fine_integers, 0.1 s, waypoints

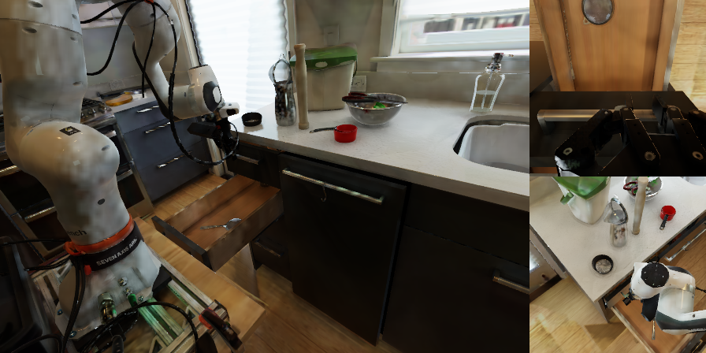R 512 186 -72, 14 -1 -99, 1 100 -1, 27. Camera -64 -567 365, 61 61 -51, 65 -75 -13
51192,18586,-7225,108,30020,-211,2680

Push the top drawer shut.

54401,19349,-8093,115,30117,-16,2539
